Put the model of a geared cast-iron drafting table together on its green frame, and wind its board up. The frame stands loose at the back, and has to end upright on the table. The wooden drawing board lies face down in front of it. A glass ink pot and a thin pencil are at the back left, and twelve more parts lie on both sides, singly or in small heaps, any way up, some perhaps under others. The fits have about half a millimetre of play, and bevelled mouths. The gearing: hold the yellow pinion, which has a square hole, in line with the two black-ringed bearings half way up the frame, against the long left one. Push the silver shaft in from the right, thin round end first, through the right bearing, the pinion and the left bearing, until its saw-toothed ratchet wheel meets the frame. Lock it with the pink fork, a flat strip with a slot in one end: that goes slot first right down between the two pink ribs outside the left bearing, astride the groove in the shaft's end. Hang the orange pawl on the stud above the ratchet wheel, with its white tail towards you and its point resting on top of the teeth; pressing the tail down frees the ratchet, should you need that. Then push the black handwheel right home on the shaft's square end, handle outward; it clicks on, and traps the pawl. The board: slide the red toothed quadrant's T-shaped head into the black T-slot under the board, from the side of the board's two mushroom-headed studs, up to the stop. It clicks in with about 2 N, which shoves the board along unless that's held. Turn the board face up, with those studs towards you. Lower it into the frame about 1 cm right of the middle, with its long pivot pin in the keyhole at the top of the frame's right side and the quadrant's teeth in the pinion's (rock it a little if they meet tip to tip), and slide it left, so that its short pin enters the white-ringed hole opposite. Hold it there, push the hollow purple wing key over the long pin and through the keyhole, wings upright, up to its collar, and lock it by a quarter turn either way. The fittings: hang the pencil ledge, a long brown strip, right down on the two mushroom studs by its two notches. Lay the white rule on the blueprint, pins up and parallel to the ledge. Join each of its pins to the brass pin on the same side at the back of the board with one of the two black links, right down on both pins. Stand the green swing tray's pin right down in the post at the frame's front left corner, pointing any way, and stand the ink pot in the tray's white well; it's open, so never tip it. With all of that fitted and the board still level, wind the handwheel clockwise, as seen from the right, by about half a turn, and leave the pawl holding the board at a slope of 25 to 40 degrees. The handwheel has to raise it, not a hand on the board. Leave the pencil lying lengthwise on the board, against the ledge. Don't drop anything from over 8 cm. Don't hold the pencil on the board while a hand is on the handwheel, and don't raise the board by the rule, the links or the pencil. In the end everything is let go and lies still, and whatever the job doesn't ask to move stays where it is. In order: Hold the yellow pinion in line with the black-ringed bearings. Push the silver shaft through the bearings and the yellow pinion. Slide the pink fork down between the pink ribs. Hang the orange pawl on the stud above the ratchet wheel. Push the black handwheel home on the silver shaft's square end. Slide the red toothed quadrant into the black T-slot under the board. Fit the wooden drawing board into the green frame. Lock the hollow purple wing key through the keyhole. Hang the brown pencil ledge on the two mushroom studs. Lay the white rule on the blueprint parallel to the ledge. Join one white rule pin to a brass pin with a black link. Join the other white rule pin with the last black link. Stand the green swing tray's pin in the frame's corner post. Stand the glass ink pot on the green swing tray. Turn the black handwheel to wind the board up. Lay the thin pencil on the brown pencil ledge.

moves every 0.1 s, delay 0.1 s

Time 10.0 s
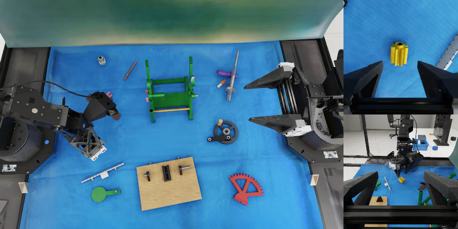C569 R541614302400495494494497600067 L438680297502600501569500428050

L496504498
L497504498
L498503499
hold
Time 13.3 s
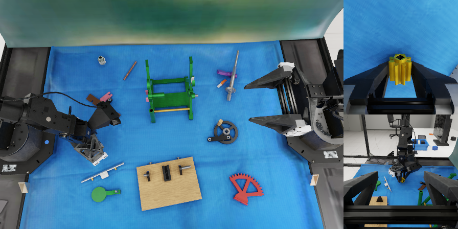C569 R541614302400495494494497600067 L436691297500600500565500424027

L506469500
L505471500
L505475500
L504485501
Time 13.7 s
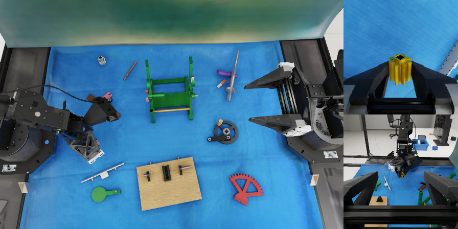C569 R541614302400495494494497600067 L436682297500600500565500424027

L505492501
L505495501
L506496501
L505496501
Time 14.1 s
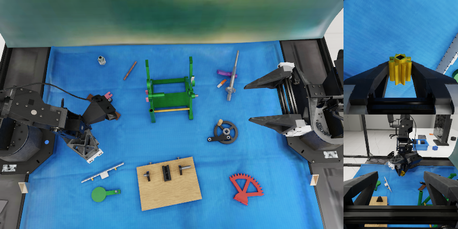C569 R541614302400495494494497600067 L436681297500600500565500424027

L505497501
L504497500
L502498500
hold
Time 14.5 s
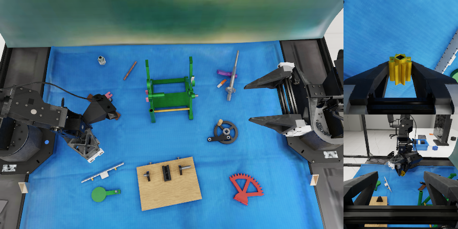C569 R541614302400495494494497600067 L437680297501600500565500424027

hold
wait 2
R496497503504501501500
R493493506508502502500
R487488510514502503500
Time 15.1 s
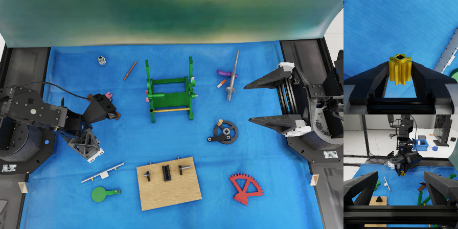C569 R540614302400495494494493600067 L437680297501600500565500424027

R482482513519503504500
R479482515522502504493
R478482514522501504493
R478486514522500503493
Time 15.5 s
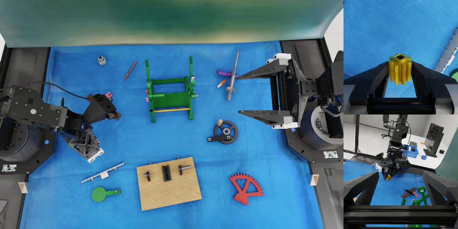C569 R534610306400492495497468595061 L437680297501600500565500424027

R477490514522499501500
R478495514522498500495
R478498515522497498500
R479504516521495496495
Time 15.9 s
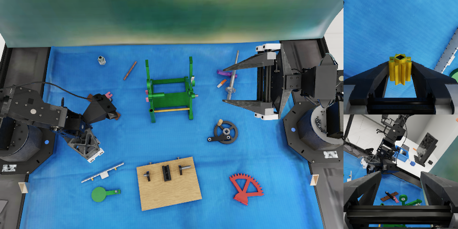C569 R526610310401494490495444583056 L437680297501600500565500424027

R480508517520494495500
R484514520519493493494
R486518521518493491500
R490523523516492490495
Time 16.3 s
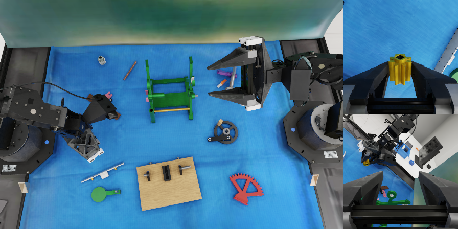C569 R520616316402507482483426565049 L437680297501600500565500424027

R493526524515492488500
R497516518509495492500
R500516518507495492500
R502521520508494491500
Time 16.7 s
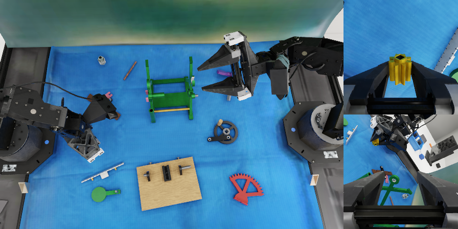C569 R518626322406522475468420551047 L437680297501600500565500424027

R502518520507495492500
R506520522506496491494
R508523522505495489494
R509522523504496489500
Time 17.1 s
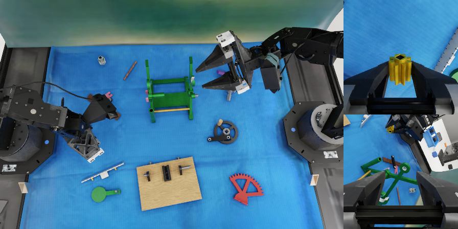C569 R520636328412537470453421541042 L437680297501600500565500424027

R512522523504496489500
R515524523504495488500
R516524524504496488500
R519522524503496488494
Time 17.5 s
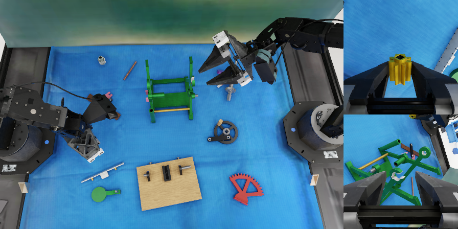C569 R524646336421552467439428533042 L437680297501600500565500424027

R521523524502496488494
R523523524502497488500
R525523524501497487500
R527521523501497487500
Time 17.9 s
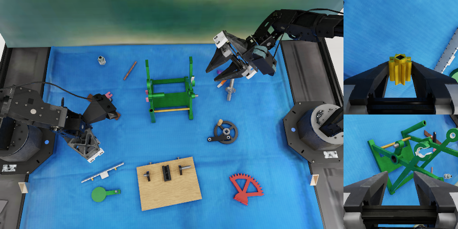C569 R532656343433565464426438526037 L437680297501600500565500424027

R528521522501497487500
R519512516501499492500
R520512515501499492494
R524515516501499490494
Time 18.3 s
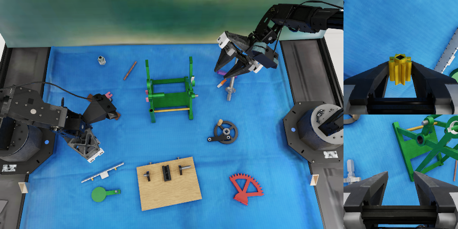C569 R540664348444573461417448522034 L437680297501600500565500424027

R529519518501499488500
R520512514501500492500
R518511511502500492500
R517512509502501492500
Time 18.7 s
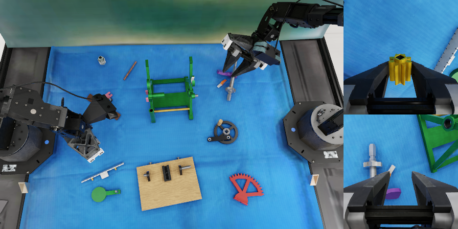C569 R548670352455580461411459519031 L437680297501600500565500424027

R516513509503501492500
R515511508503502493500
R512509506503501494500
R509505504502502496500
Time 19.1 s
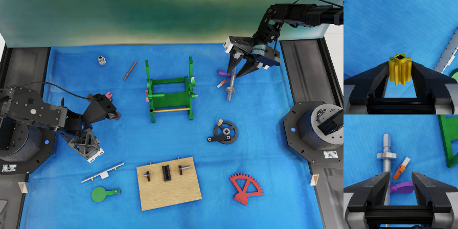C569 R553675355463585463407467518031 L437680297501600500565500424027

R508505503502502497500
R508505502501502497500
R508506501501502497500
R508505501502502497500
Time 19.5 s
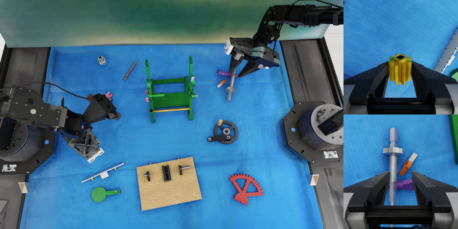C569 R555677356466587465406470517031 L437680297501600500565500424027

R508505500502502497500
R507504500501502497500
R504502500
R503500499
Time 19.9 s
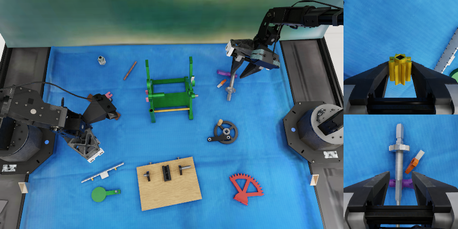C569 R556679356469589466405473517031 L437680297501600500565500424027

R502499499
R502499499
R502499499
R502499499
R501498500
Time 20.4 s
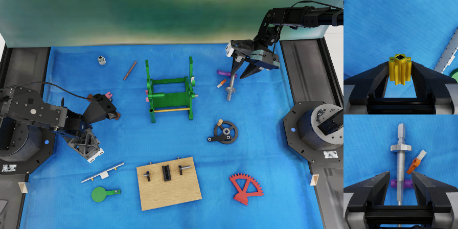C569 R557680356469589466405474517031 L437680297501600500565500424027

R500497501
R500498501
hold
hold
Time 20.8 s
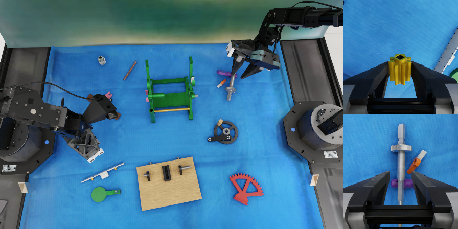C569 R557679356469589467405473518031 L437680297501600500565500424027

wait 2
R497507497
R495513495499501500500
R495512495
R495513494
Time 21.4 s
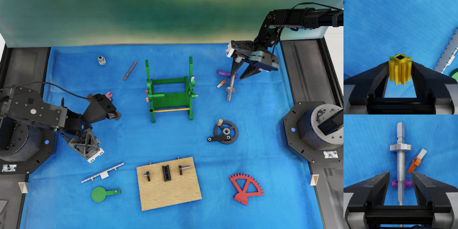C569 R556681356467589468406473521031 L437680297501600500565500424027

R494513494
R494513494499499499500
R496510494
R496509495
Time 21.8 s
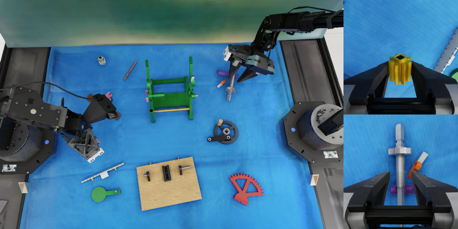C569 R555684355468589468406474521031 L437680297501600500565500424027

R496510494
R496510494
R496510494
R497507495
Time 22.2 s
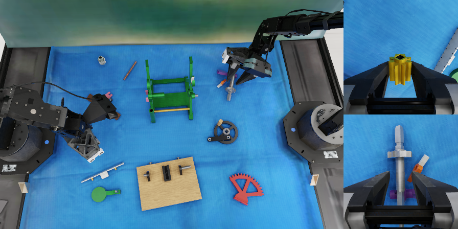C569 R554687354468589468406474522031 L437680297501600500565500424027

R498505496
R499503496
R499503497
R499503497
R499503497
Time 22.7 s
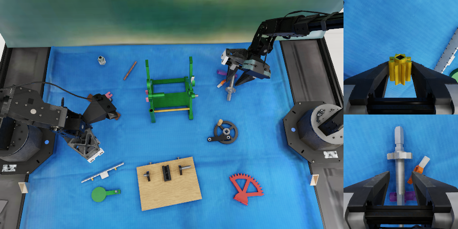C569 R554688353468589467406474522031 L437680297501600500565500424027

R499502497
R499501498
hold
hold
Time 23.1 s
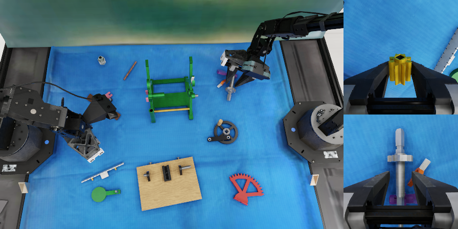C569 R554688353468589467406474521031 L437680297501600500565500424027

hold
hold
R500500500500500500468
R500499500500500500468
R500500500500500500481
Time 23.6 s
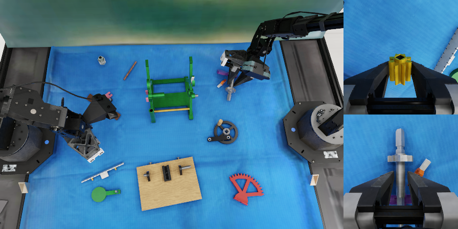C569 R554688353468589467406474521012 L437680297501600500565500424027

R500500500500500500488
R500500500500500500488
R500499500500500500488
R500490500
R500481500
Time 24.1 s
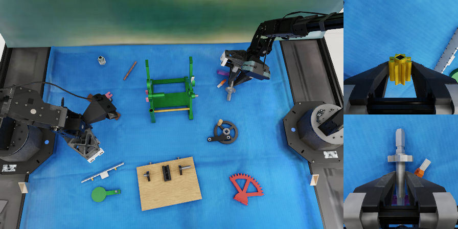C569 R554688352469589466405475520012 L437680297501600500565500424027

R499474502
R498472504
R497480505
R498488505
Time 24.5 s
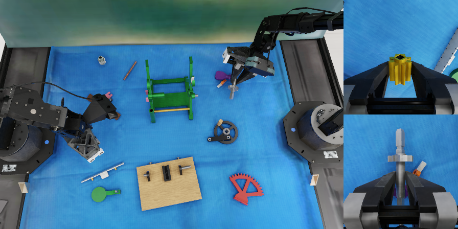C569 R554681351469588465405475521012 L437680297501600500565500424027

R498494506
R497494506
R497495506
R497495505
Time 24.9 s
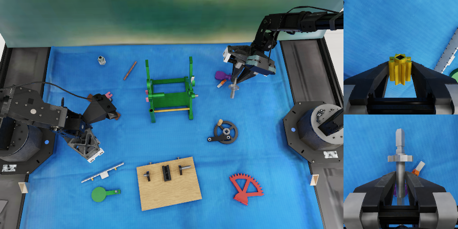C569 R554680352469589465405475520012 L437680297501600500565500424027

R498496505
R498497503
R499499502
hold
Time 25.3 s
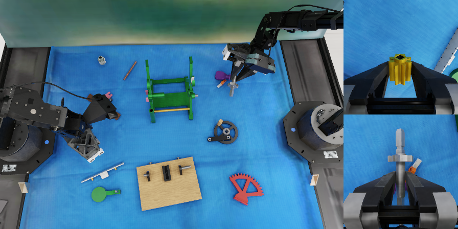C569 R554679353469589466405474520012 L437680297501600500565500424027

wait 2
R502501497498502498490
R503502494495503496490
R506504489490505493490
R507506486487506490490
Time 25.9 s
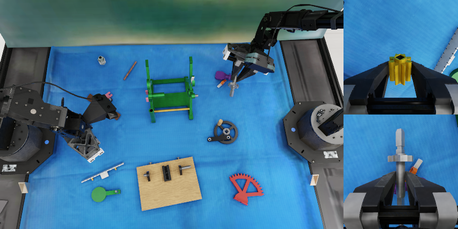C569 R555679351471588463406479525012 L437680297501600500565500424027

R509507485486507488490
R510507484486507487490
R510506484486507486490
R511505485486507485490
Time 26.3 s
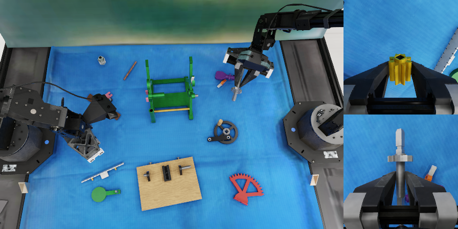C569 R558681346480586452407500537012 L437680297501600500565500424027

R511506485487506485490
R511506486487506486490
R508510490491504490490
R504513494495501495490
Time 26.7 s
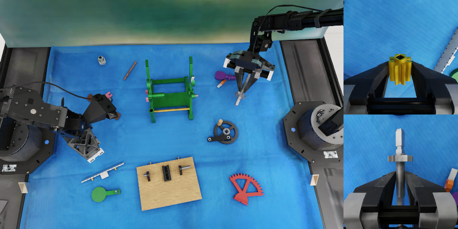C569 R561683342490581442412520544012 L437680297501600500565500424027

R502513497498500497490
R502512497
R502510497
R502510497
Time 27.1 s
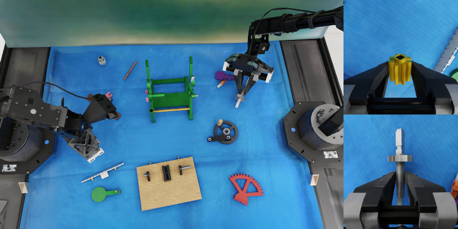C569 R561686342491581442413523544012 L437680297501600500565500424027

R502511496
R502511496
R502508495
R502505495
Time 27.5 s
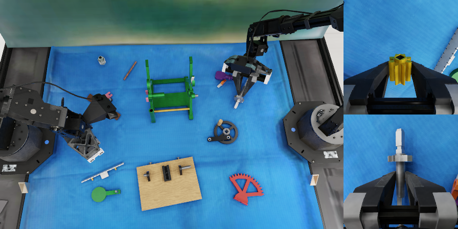C569 R561689343492581442414523545012 L437680297501600500565500424027

R502503495
R503503495
R503503495
R502503495
R502502495
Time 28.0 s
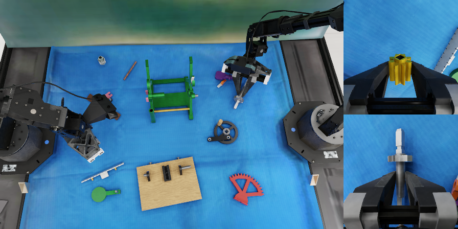C569 R561689343491581442413523544012 L437680297501600500565500424027

R502502496
R502502496
R502502498
R502501498
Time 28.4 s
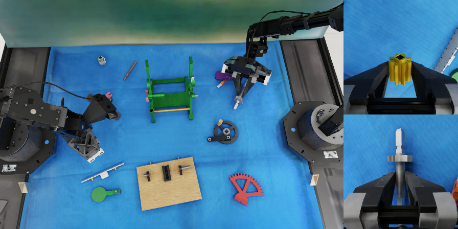C569 R561689342491581441413523544012 L437680297501600500565500424027

R502501498
R502502498
R502502498
R502502498
R502502498
R502502498
R502502498
R502502498
R502502498499500499519
R502502498499500499519
R502501499499500499515
hold
R499498502
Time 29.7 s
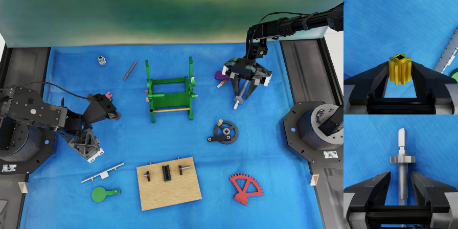C569 R562690341492580440413524544029 L437680297501600500565500424027

R499498501
R499498502
R499499502
R499499502
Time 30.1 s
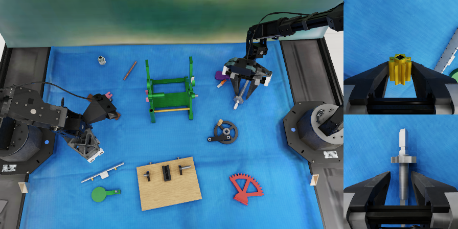C569 R562690341493580440413525543029 L437680297501600500565500424027

hold
R499499502
R499499502
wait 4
R501491507
R502483513
R494477518503500505500
R486476520506501510500
R476481517509501515500
